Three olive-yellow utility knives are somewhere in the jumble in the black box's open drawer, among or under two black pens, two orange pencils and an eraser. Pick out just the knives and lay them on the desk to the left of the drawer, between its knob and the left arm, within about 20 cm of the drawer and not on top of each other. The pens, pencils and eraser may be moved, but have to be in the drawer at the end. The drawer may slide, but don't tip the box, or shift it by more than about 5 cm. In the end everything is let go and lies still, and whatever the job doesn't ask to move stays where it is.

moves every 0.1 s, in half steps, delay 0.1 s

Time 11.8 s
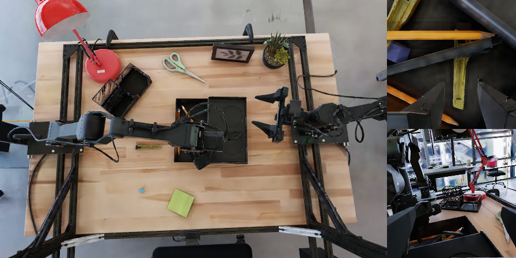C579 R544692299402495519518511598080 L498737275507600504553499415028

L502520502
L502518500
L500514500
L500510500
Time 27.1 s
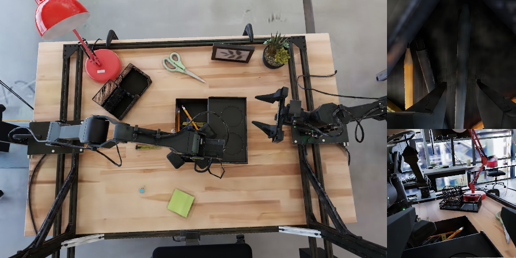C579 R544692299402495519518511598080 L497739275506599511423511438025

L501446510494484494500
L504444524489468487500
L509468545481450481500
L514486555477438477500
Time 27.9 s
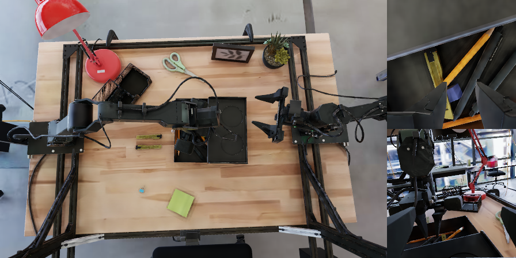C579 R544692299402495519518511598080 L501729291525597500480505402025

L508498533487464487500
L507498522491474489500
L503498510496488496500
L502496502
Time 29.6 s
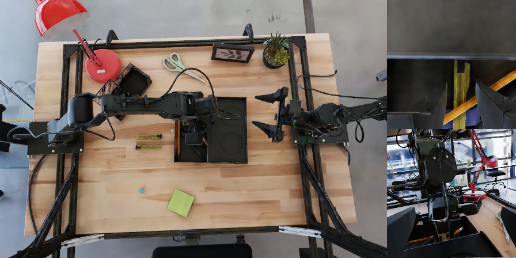C579 R544692299402495519518511598080 L505737296532595499498499400025

L508516501
L506516500
L504510498
L502508500
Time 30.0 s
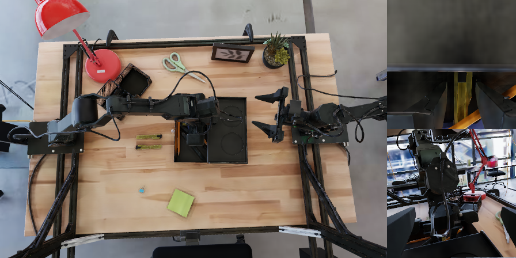C579 R544692299402495519518511598080 L506740296532595499498500400025

L502504498
L500504500
hold
hold
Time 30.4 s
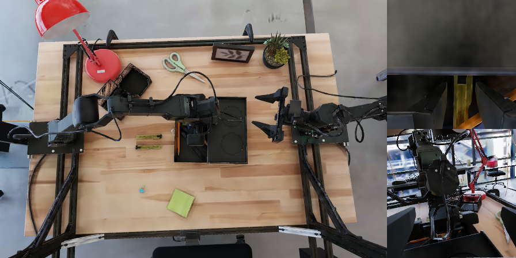C579 R544692299402495519518511598080 L506741296532595499498500400025

hold
L500500500500500500476
L500500500500500500476
L500500500500500500485
L500502500500500500485
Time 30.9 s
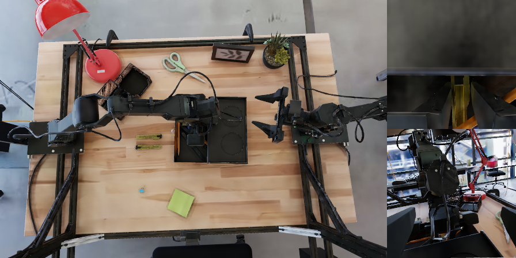C579 R544692299402495519518511598080 L506741296532595499498500400016

L500500500500500500485
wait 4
L498494502499512490490
L494486504499522482490
L492482505496542476490
L492480507494554476490
L490482505491564477490
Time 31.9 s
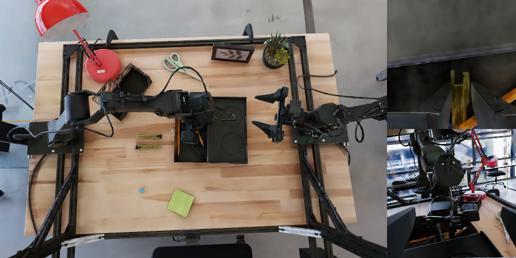C579 R544692299402495519518511598080 L504737297544588482467498405016

L492484503493566482490
L492480505491566483490
L494474506491568485490
L482458503500542498490
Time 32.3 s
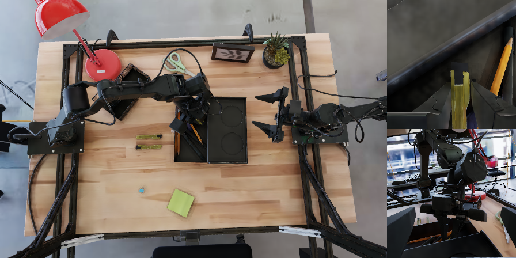C579 R544692299402495519518511598080 L503733298541581459433497426016

L472444500511516511490
L468442496519492521490
L466446496523484521490
L474460496519482517490
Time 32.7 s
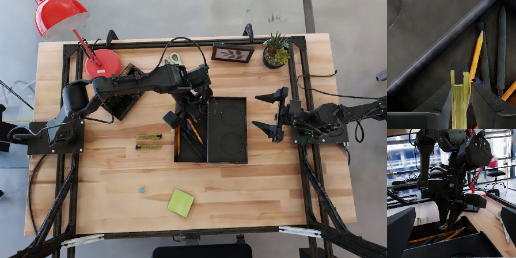C579 R544692299402495519518511598080 L497723298531589467431497427016

L482472497513488513490
L492486499506494506490
L498494500
hold
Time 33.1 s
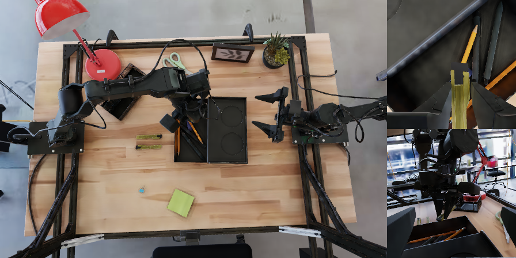C579 R544692299402495519518511598080 L495719297527593474435498424016

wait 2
L472506498500486500490
L444510494500472500490
L404520490500452500490
L383524486500440500490
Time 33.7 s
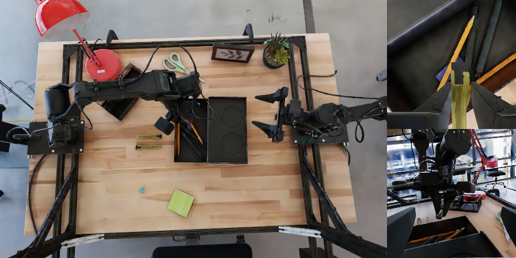C579 R544692299402495519518511598080 L485721296531593479449498414016

L383544486500434500490
L397558487500434500490
L428580491500440500490
L454592497500446500490
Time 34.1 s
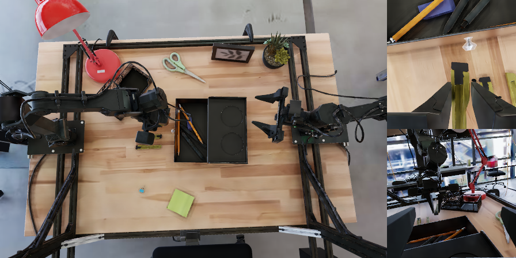C579 R544692299402495519518511598080 L463734293537593497496499400016

L478570499502470500490
L494538500502488498490
L500518500
L500514500
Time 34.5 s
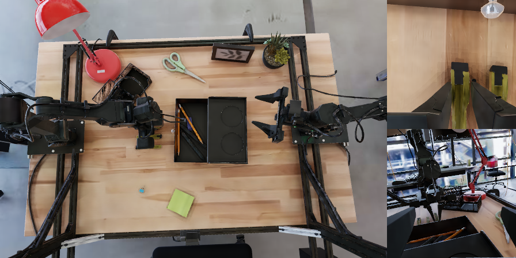C579 R544692299402495519518511598080 L461741293537593502505500400016

L500508498
hold
hold
hold
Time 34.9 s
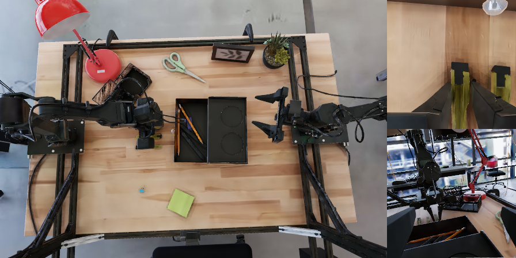C579 R544692299402495519518511598080 L461742293537593502505500400016

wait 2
L498500502500500500514
L500500500500500500511
L498502500500500502509
hold
L494480500
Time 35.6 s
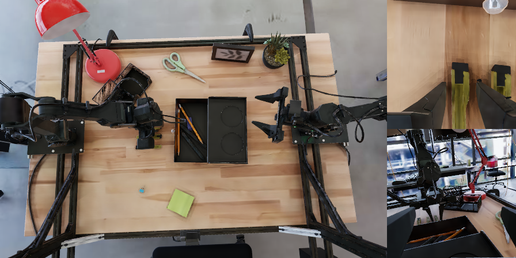C579 R544692299402495519518511598080 L461742293537593502505500400026

L488460499
L482436499
L478420499
L486420499
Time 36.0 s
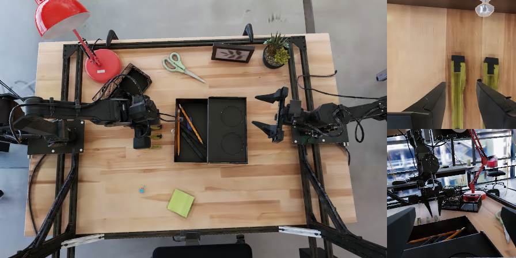C579 R544692299402495519518511598080 L458731292536593502506500400026

L492430499
L496450500
L496464500
L498484500
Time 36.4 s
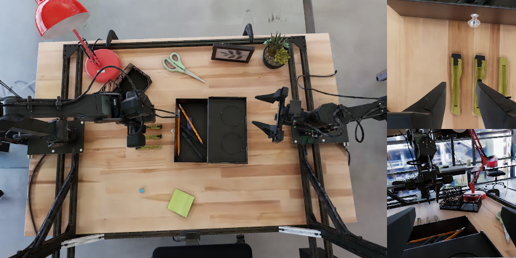C579 R544692299402495519518511598080 L457720293536593502506500400026

L500492502
L500500502
hold
hold
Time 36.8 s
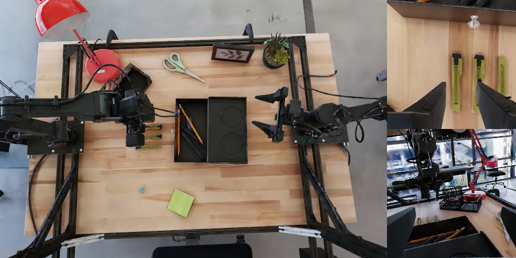C579 R544692299402495519518511598080 L457720293536593502506500400026

hold
hold
hold
hold
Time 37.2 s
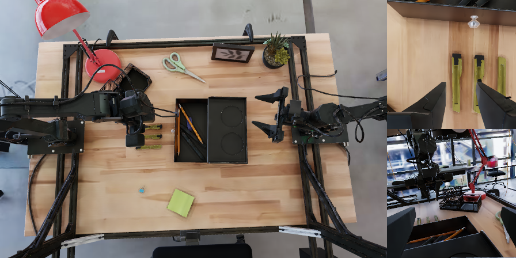C579 R544692299402495519518511598080 L457720293536593502506500400026

hold
hold
hold
hold
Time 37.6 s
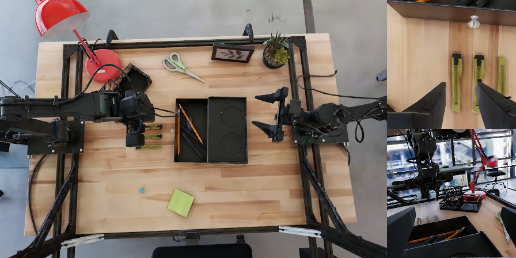C579 R544692299402495519518511598080 L457720293536593502506500400026

hold
hold
hold
hold
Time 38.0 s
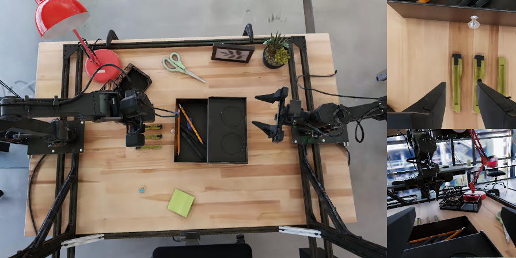C579 R544692299402495519518511598080 L457720293537593502506500400026

done
